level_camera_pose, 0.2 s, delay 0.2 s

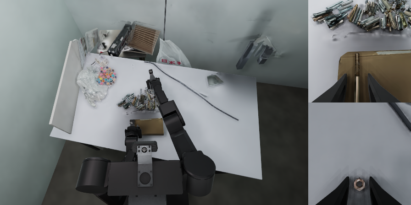R -39 1131 684, -18 76 62, 96 0 29, 31. L -148 1079 308, -2 66 75, 100 0 2, 31. Camera 1144, -2 91 41, 100 2 0
R490783421482576562596500529031 L463770327498566575600500502031

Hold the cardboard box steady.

R490778420482576562596500529032 L462765328498566575600500502032
